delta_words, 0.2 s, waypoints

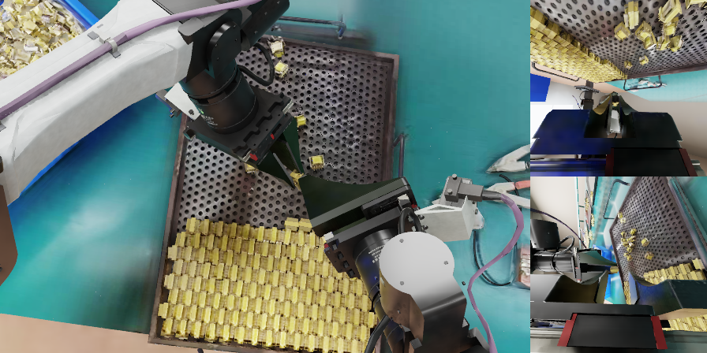R 61 639 175, -24 40 88, 38 88 -30, 41. L 26 646 203, 36 88 -30, 61 2 80, 12. Camera 751, 0 96 29, 100 0 0

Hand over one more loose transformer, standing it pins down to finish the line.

R right 2 down 2 away 3 cw 1 open 1 L right 8 up 1 near 13 cw 2 close 12
